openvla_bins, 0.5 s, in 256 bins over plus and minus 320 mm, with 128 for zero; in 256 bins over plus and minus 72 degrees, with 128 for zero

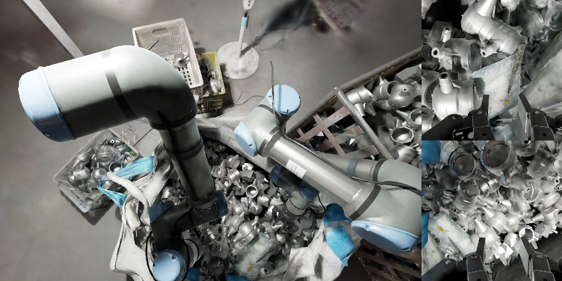R -35 390 789, 22 26 94, -17 -94 30, 39. L 327 423 991, -20 76 62, 63 58 -51, 34. Camera 1542, 0 -28 -96

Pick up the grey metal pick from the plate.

132 133 134 130 131 132 115 129 137 136 128 128 128 98
